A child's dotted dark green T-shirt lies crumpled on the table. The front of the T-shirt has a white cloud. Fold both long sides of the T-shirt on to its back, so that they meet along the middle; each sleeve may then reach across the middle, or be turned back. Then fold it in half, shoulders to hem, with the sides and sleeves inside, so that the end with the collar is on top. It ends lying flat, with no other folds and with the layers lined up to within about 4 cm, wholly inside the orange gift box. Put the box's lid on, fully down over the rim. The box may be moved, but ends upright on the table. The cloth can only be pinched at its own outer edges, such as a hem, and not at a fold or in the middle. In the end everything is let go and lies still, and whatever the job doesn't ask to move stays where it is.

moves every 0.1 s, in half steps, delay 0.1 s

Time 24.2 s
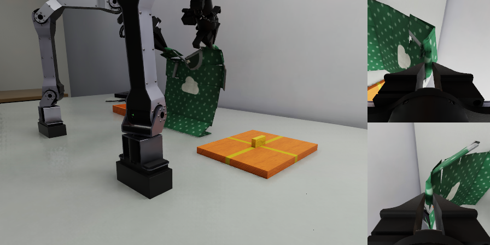C513 R526481476526559576454577456012 L483482513572558537536423552012

R519346507532518480490 L529344512520496469490
R517348509532518482490 L530344516520496469490
R518352511532516482490 L530344516520496469490
R531378522528516483490 L537366527520494469490
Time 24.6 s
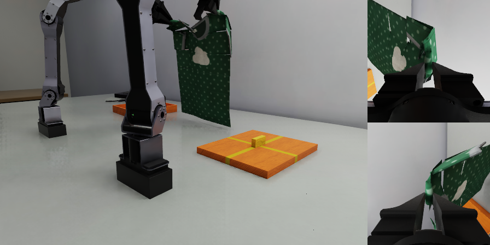C513 R530453477542539582460589478012 L489455517580540546520411542012

R541396532528514483490 L543386533520494469490
R555430551526512482490 L557420552519494472490
R566454562525512480490 L565442566519492472490
R577482571522510481490 L571470579517490474490
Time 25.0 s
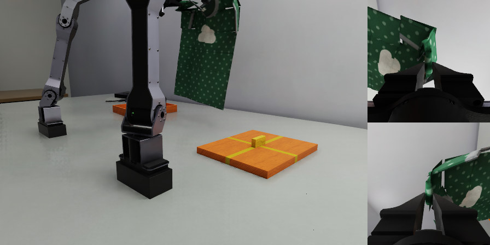C513 R538436485553519583469595498012 L500439524583519553503405530012

R587500575518510482490 L576486580518492476490
R568530555510508491490 L555518561511496486490
R544554535 L535542540502498493490
R503590495492498509490 L495580497492502507490
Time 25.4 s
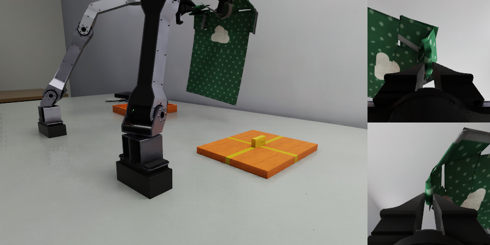C513 R551439498557506582477597509012 L514442538582506557492403522012

R476620467482494518490 L466608470484506515490
R455634446475492522490 L446624451480510523490
R449632440476490524490 L440626445478510525490
R435618427472488525490 L430612427475514528490
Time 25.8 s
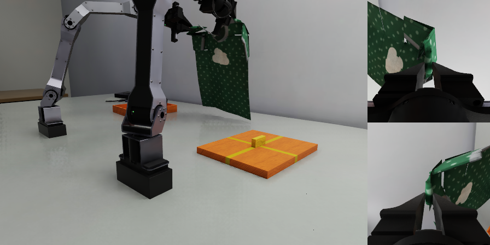C513 R547462493552523582467594495012 L508465534582523553505406533012

R427606415468488526490 L421596417476516530490
R414584404467486529490 L408574408476516532490
R406572400467486529490 L402564402474516533490
R404566399466486527490 L399558398472518533490
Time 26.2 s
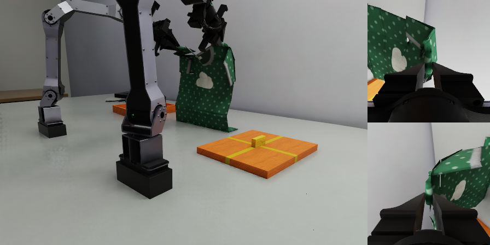C513 R532483477538550578452583470012 L493486517578549538530417547012

R404566401468484526490 L402558400475518535490
R404566407467484524490 L406558407477516534490
R408564408467486522490 L408560408478514531490
R410564414467486522490 L410560414480512531490
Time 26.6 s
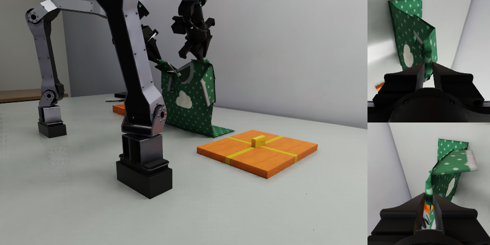C513 R514497458519573566442563448012 L475499498566573519554437556012

R413566415468486520490 L410560414480514533490
R413568417468486520490 L413560417480512533490
R413568417468488520490 L413562417482512530490
R416570418468490520490 L416564418482512530490
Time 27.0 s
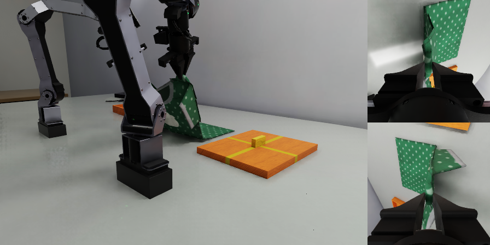C513 R497511441503588548440540430012 L457513481548588503570460558012

R418572420470490517490 L416568420482512532490
R426582426471490515490 L423576429486512529490
R432590430470488513490 L429586437489510528490
R443606442472490510490 L441600449493510527490
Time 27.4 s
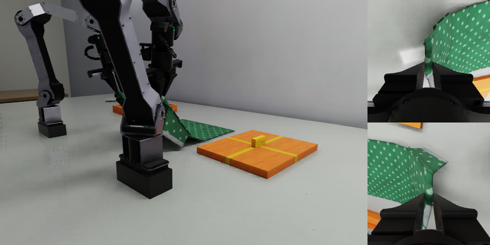C513 R481526427489595528442517421012 L441528466527596490581483556011

R452614451474492505490 L452608456497510524490
R450608465480498502490 L453606476499510519490
R444600473483502499490 L452596491502512514490
R452582485490502495490 L460576506505512509490
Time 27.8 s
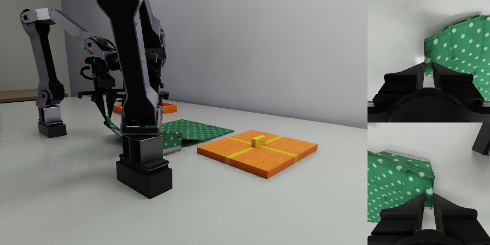C513 R470547419484598514443502418012 L432548460512598487586497551012

R460568493491502492490 L468562512506512505490
R477548494493502492490 L482540509505506503490
R494540481488502493490 L492524507504502501490
R500520487493502496490 L502508501
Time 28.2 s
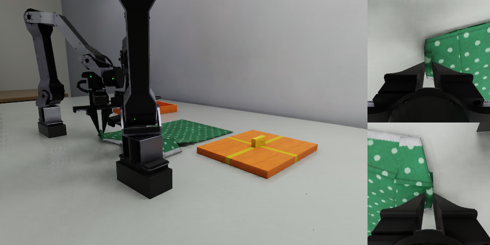C513 R463558419487599510441501419012 L426559462507599489589499546012

R500504500 L504500499
L505496496
R499498504 L505496496
R499498504 L505494496
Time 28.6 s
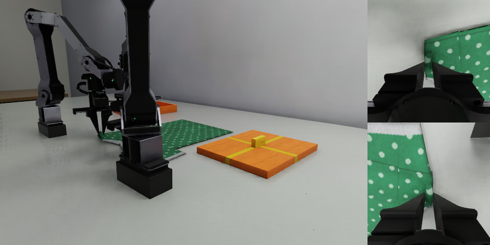C513 R463559418488599508441499419012 L425560462507599490589499546012

R501498504 L506494498
L506496498
L504498499
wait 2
R501500502500500500524 L502498501500502500523
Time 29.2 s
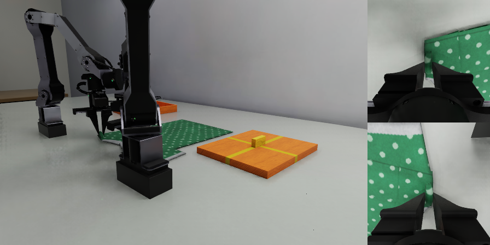C513 R463559418489599508441500420012 L425560462507599490589499546012

R501500504500500500524 L502498501500502500523
R506486505500502500517 L507484504500496500517
R509470508502504499500 L510470507499492498500
R527452515506528500500 L517456516498466492500
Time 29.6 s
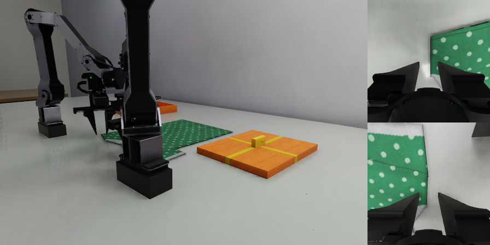C513 R463558418489599508440500420033 L426559462507599490589498545033

R544442521513552500500 L524450524497442488500
R573458516517564501500 L535464540498432486500
R595476510517566501500 L542478552497430484500
R607486504515572500500 L545490560497428484500
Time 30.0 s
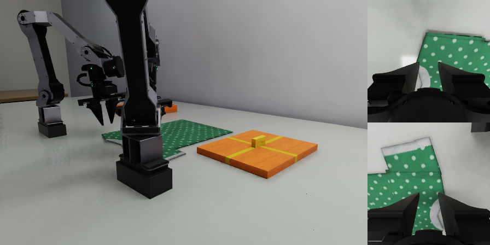C513 R475549422493598520416505446033 L431551467518598494564493577033

R606490500513572500500 L545494562498428486500
R606490500513570502500 L545496562498428486500
R607490502515570502500 L547496561498428486500
R605490503515572502500 L547496561498428486500
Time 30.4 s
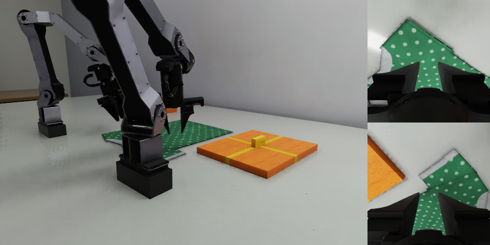C513 R497547422506596529401508493033 L440550478529596505516490598033

R606488504515570502500 L547496561497428484500
R606488506515568502500 L544504558497428484500
R608488506515568502500 L541512553498428486500
R599490504513562500500 L530532537497434488500
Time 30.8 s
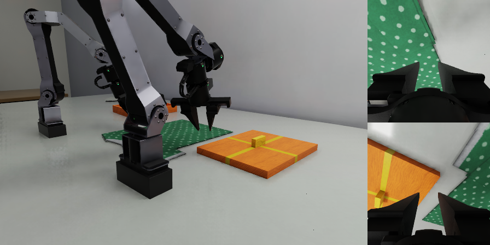C513 R518545423521592532410505543033 L450550488534592520463494592033

R593490504513556500500 L522548525497440490500
R565492502508540500500 L510544514499466496500
R544494502504526499500 L504532507500490500500
R521498500502510499500 L501514504
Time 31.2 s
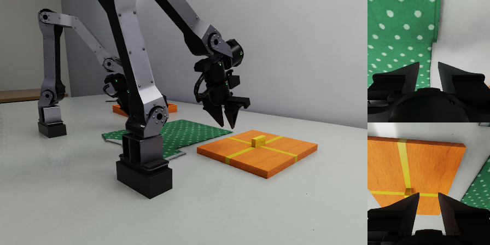C513 R533544423531590530430500571033 L454557493531591529434498575033

R510500499 L497506503
L497504503
L497504503
L497504503
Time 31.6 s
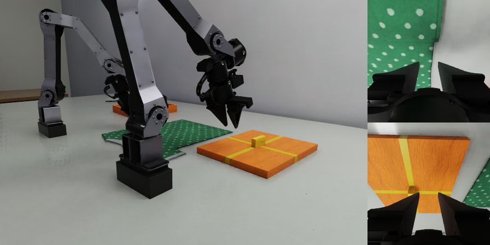C513 R535543423532590530432500573033 L455558493532590529434499575033

L496502501
hold
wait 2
L501512504501502502500
L504524507501504502500
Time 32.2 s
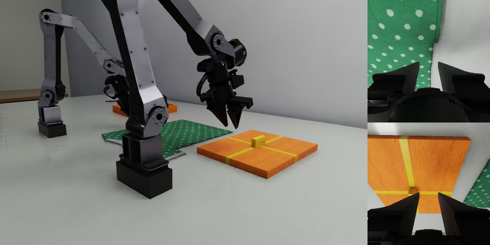C513 R535544423532590529432500574033 L455558493532590529433499575033

L505528509
L502524508500504500500
L501512504500504500467
L499504502498502501467
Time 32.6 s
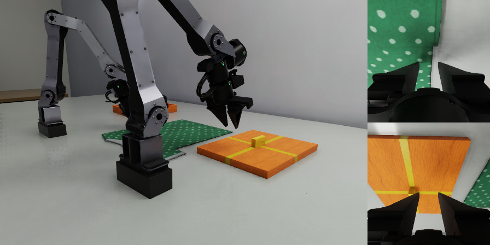C513 R535544423532590529432500574033 L456562495532590529435498576026

L500500500498500501482
L501500502500500500489
L502500499500500500489
L502500499500500500489
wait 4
L501490498
L503476495502500501490
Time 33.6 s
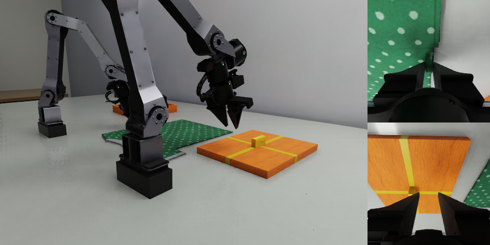C513 R535544423532590529432500574033 L456563495532590529435498576012

L510446491505500503490
L519420486507502502490
L532404474509502504490
L538404466512500505490
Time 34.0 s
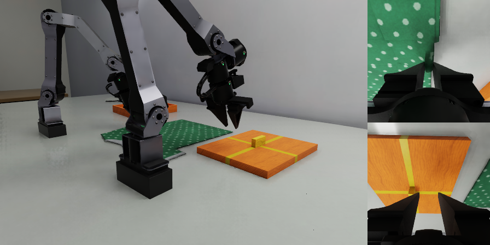C513 R535544423532590529432500574033 L456554493526591533435492576012

L549416454515502508490
L555432446518502511490
L561464436522502517490
L566486428524502518490
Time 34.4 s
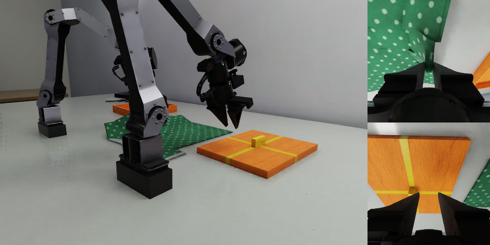C513 R535544423532590529432500574033 L463540485519588543436478573012

L563520431522504517490
L559544437519504515490
L544558452514502513490
L535564463509500508490
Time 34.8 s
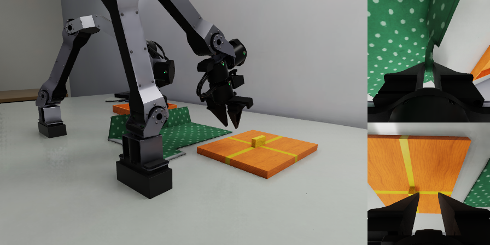C513 R535544423532590529432500574033 L474545473509583555440460570012

L522546477506500505533
L514528485502500501533
L505512490500500500525
L502498493499500498506
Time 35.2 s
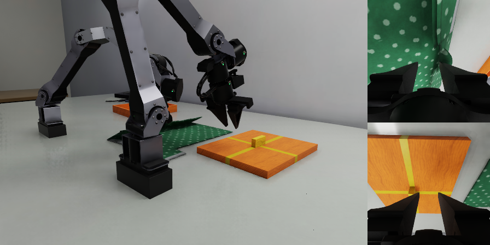C513 R535544423532590529432500574033 L478554470506581559442454568040

L502480485499500498493
L501466475499500498492
R485502506 L492440479494502495495
R472502512 L480422489490502495500
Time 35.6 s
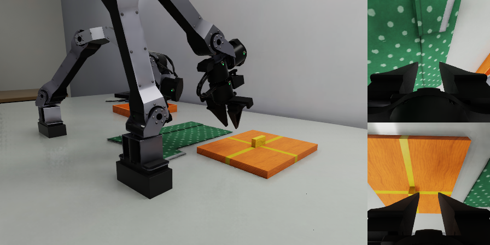C513 R535544423532590529432500574033 L477551467505581559442454568037

R437508527500502500500 L469428544486500494500
R410514535 L461450593484500494500
R389518541 L460482633486494494500
R383518543 L461502638486494494500
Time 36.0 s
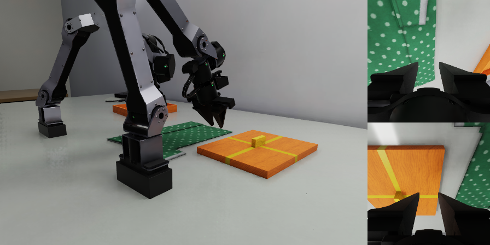C513 R522545430533590529434500575033 L472539477509586551442463573036

R383520543498498501500 L466510633486496494500
R389524541 L466512633486496494500
R434548530 L466510633486496494500
R478566523 L468506632486496494500
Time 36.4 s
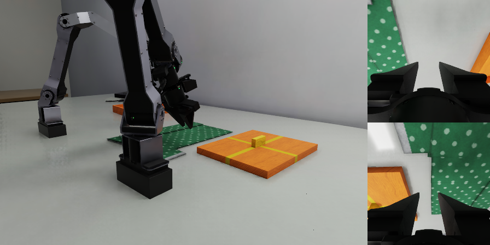C513 R502548439533589530434498575033 L466542503511590541441473576036

R502554508 L472506631485496492500
R501536498 L472508633485496492500
R501516496 L471508636486496494500
R499508496 L473506635486494494500
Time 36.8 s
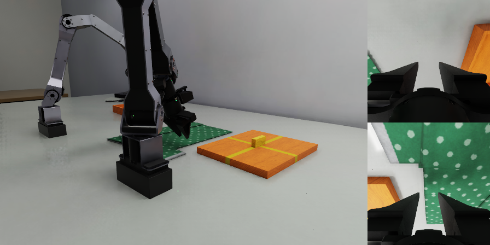C513 R500557442532590529433500574033 L460543529514594531440483579036

R499504496 L479506635487494491500
R499502496 L478504638488496493500
R499502496 L486516615488498493500
L494530592490496495500
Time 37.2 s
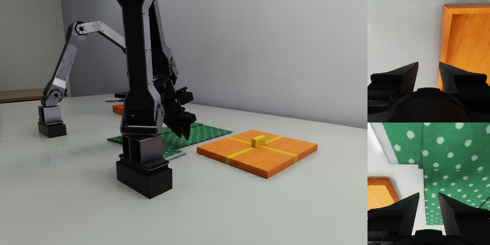C513 R500557442532590529433500574033 L456546555518596522439494579036

L500530548493498498500
L505522517
L505508503
L505496503
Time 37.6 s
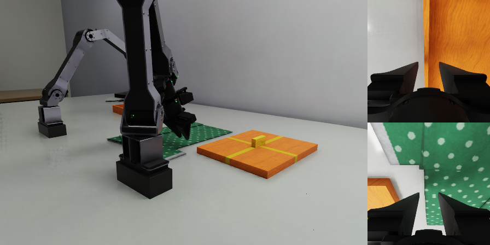C513 R500557441532590529433500575033 L455552563518597517437498578036

L503494503
L503494503
L502492501
L504492501
L502496501
L501496502
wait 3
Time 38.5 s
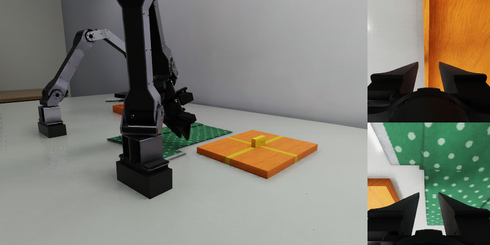C513 R500557441532590529434500575033 L455552563519597517437498578036

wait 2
R506512505 L504512501
R509524510500502500500 L507524504
R508528506 L510538507
R506524505 L510550505
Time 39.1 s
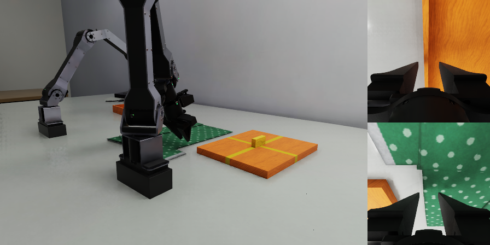C513 R501560443533590529434500575033 L456553564520596518437498578036

R503514503 L507542504
R502506501 L504528501
R502502499501500502467 L504514499500500500464
R500500500501500502467 L501508498500500500464
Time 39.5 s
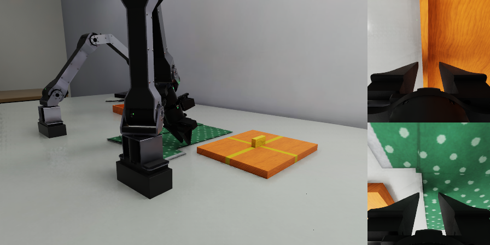C513 R502562443533590528435500576027 L457560565519597517437498578029

R500500500500500500481 L501504498500500500479
R501500502500498500490 L498504501501498502493
R499500502500498500490 L498504501500498500493
R501500502500500500490 L498504501500500500493
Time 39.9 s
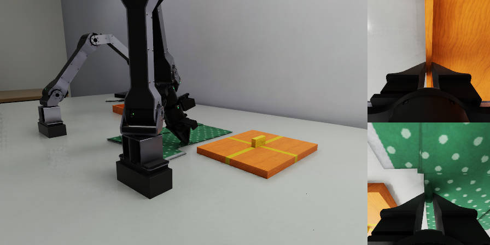C513 R502562443533590528435500576012 L458560565520597517438499578008

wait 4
R498488501
R497476503498500499490
R491446513496498495490
R488420522496498493490
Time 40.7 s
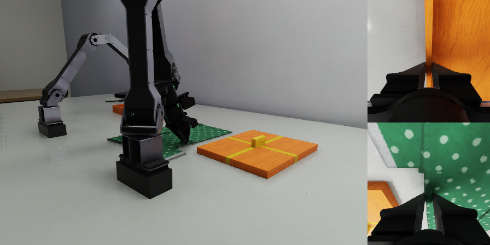C513 R502560442533591526435502576012 L458560565520596517438499579008

R479406535495500491490 L501492498
R473406543495500489490 L501486496
R462420555490498486490 L500488492
R456434563485498484490 L502490485
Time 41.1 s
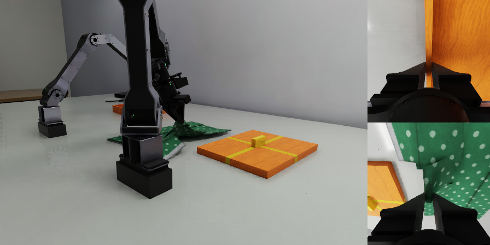C513 R498544447539590520436511576012 L458560565520596517438499579008

R446466570480496481490 L507488469
R441488576477498480490 L509486454
R444522571478498481490 L515486431500500500493
R447544568480496483490 L520488419502498499493
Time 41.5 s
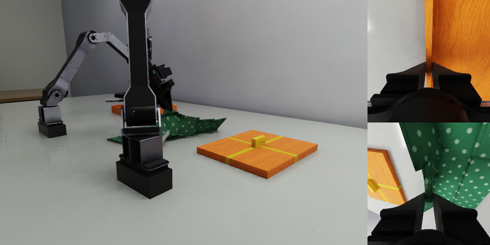C513 R488539459550586507438530573012 L459559558519597517437499578008

R459560552486498487490 L522488410502498499493
R468566539489498491490 L521490408
R482548524494500493534 L519490409502498499493
R488530516497500497534 L520490411
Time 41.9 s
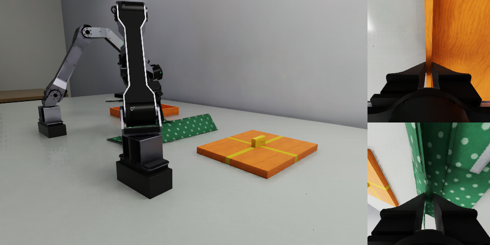C513 R481551468557582499441542569015 L462559541518597517435499576008

R492512509499500498525 L520490411502498499493
R493500504502500499506 L520490411
R484482503502498499489 L520490411502498499493
R476468503502498499488 L522490410
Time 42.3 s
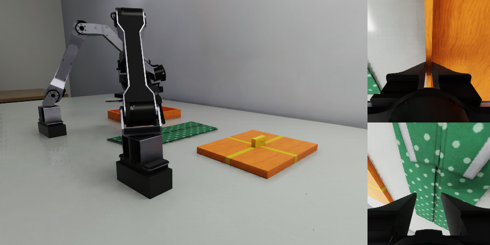C513 R480553469558582497441544568042 L466559523517597517433499574008

R474446497504478507493 L520490413504500499493
R478430490506460515500 L519490415502498499493
R486444454510446520500 L516490428
R490474422511438524500 L514490442
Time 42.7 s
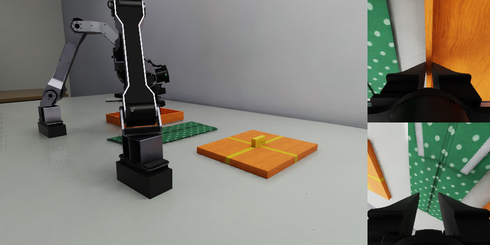C513 R476543468552585510427538556033 L470559506518597518431499572008

R477504392507436523500 L510490462
R460520385507436523500 L508490477504500501493
R450528386507432523500 L505500490
R452528387507434523500 L505510494
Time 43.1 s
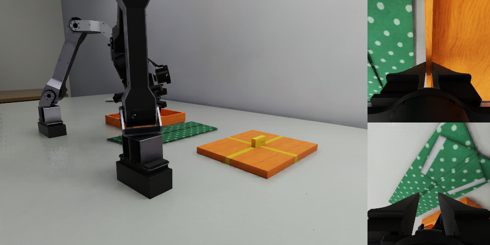C513 R469543451526590535404522517033 L472559498518597518431499572008

R452528393507434523500 L501506498500500500525
R451530398507434523500 L500500500500500500525
R462548440506442521500 L499498498500500500518
R473564481508448521500
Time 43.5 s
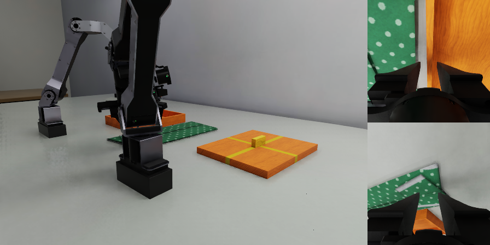C513 R458548432492590544405506471033 L472560498518596519431499572030

R491556498503472512500 L494482495
R503540495497494503500 L491466492
R499518498 L479440479501520498500
R499506498 L471426467500538494500
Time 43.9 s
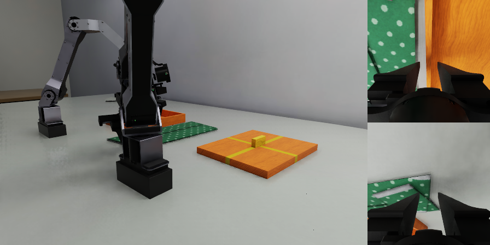C513 R456556432478587544411500454033 L471556497519596519432499574031

L440450438499556490500
L416484420499566490500
L398506409500570492500
L399510411502570491500
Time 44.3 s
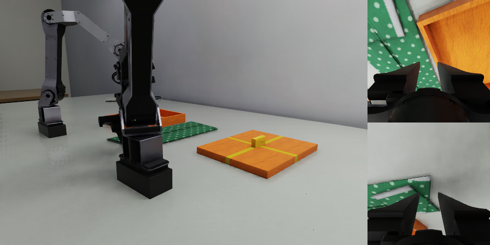C513 R456557431478587543411500454033 L461547485532594509467502594031

L401508412501570489500
L404506414499570490500
L404508416499570490500
L406510415501572489500
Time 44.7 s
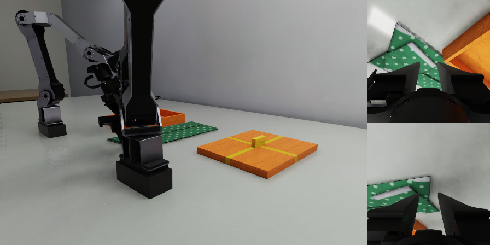C513 R456557431478587543411500454033 L442548468540591492517502598031

L443534435501566489500
L481558456499558490500
L494556481499530498500
L494542493501508504500
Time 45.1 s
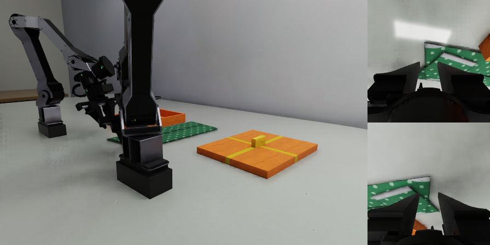C513 R456557431478587543411500454033 L434554457541587474558497582031

L498518499
L498506499
L496504501
L496502501
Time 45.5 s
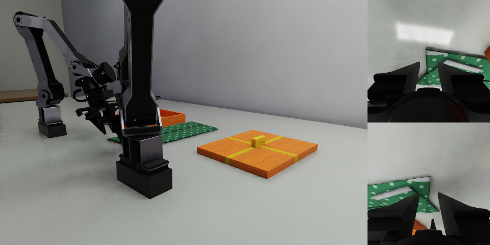C513 R456557431478587543411500454033 L434557456540588473559498581031

L498502501
hold
R507510502 L508514498
R515520502500498500500 L517524493501500504500
R511526503 L517526493
R501528504 L516520491
R497518503498500499468 L512510492500502500469
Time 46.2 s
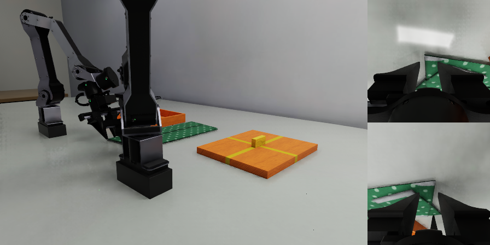C513 R457560433477587544412500453033 L436562456538589474559498581031

R499508498498500499468 L503504497501500502469
R499502498498500499482 L497502497499500502482
R500502500500500500489 L497502497499500502489
R500502500500500500489 L498502499499500502489
